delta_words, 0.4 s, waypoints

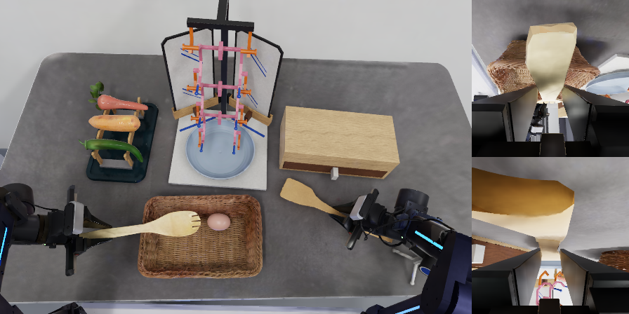R 287 822 291, -65 62 44, -54 2 -84, 21. L -256 740 206, 70 70 16, -20 -2 98, 23. Camera 860, 3 88 48, 100 -4 0

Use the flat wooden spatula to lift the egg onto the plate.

R left 30 up 80 tipnear 1 ccw 13 tipright 5 close 21 L left 1 down 1 tipaway 0 close 22
